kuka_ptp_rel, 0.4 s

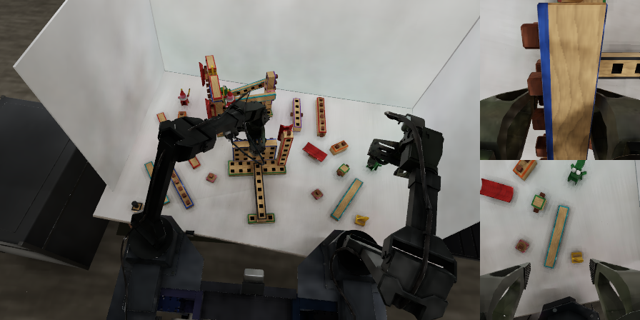R joints -22 -33 38 3 72 -2, 223 -359 276, 21 -5 -98, -35 -94 -3, 66. L joints -36 30 -2 -3 61 -132, 372 7 101, -2 -3 -100, -99 -12 2, 43. Camera -197 31 996, 50 3 -87, 7 -100 1

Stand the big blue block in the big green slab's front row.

R: PTP_REL {A1 0.50, A2 -0.10, A3 1.59, A4 -0.19, A5 -1.85, A6 -0.54}
R: GRIP(67.5)
L: PTP_REL {A1 0.11, A2 -0.02, A3 0.13, A4 0.00, A5 -0.11, A6 0.12}
L: GRIP(0.0)
